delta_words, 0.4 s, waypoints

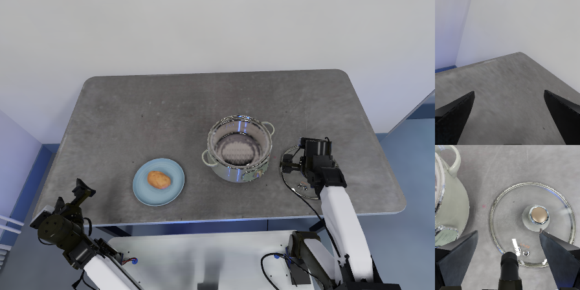R 278 714 363, 12 81 57, 99 -3 -17, 77. L -480 714 270, -45 22 86, 73 -46 50, 88. Camera 867, -1 85 52, 100 1 0

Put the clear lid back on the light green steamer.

R right 68 down 43 away 8 tipaway 5 cw 11 tipleft 1 open 1 L right 0 tipaway 0
